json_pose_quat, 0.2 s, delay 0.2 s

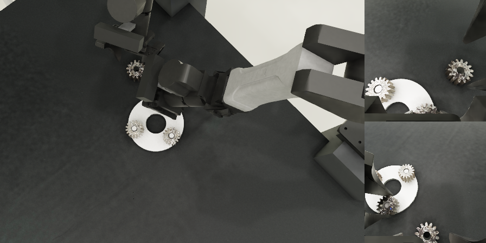R 239 -204 77, 61 32 -72, 46 -89 0, 74. L 255 -99 37, 40 -61 -68, -84 -55 0, 40. Camera 362 95 846, -13 -14 -98, -73 68 0
{"right": {"position": [0.239, -0.204, 0.077], "rotation": [0.088, -0.902, -0.220, -0.361], "gripper": 0.074}, "left": {"position": [0.255, -0.099, 0.037], "rotation": [0.190, 0.808, -0.435, 0.350], "gripper": 0.040}}

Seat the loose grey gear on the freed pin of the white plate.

{"left": {"position": [0.255, -0.096, 0.031], "rotation": [0.179, 0.814, -0.439, 0.336], "gripper": 0.068}}
